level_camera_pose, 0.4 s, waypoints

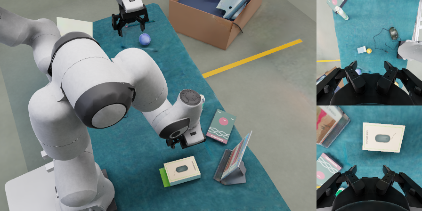R 106 1012 497, 1 100 0, -94 1 -33, 85. L -109 757 882, 1 100 0, -93 1 -37, 85. Camera 1080, 0 83 56, 100 0 0
R526753374501600500406501467085 L473689470501600500407501463085

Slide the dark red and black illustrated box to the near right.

R548753389500600500431500428085
